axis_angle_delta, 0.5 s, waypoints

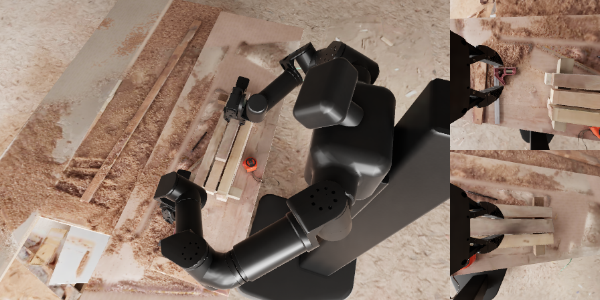R 357 -312 116, 5 -29 -95, -100 1 -6, 44. L 420 200 119, 0 0 -100, -100 -8 0, 58. Camera 145 522 1329, 15 -48 -86, -95 -30 0

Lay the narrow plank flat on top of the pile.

right position: 0.1 0.9 -1.0; rotation: 0.49 -0.77 -0.40 0.2; gripper: 0.0
left position: 0.0 0.0 0.0; gripper: 5.8
